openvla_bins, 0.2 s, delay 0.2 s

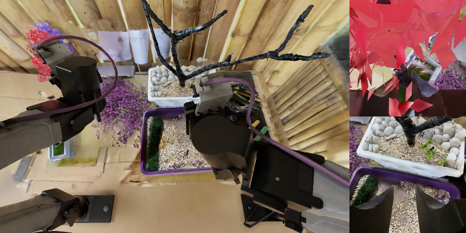R 49 -19 400, -25 -69 67, 96 -25 10, 31. L -327 -107 474, -71 -52 48, 70 -59 39, 15. Camera 547, -1 -42 -91

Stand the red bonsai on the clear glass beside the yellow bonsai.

128 128 128 128 128 128 91 139 143 129 126 138 144 0
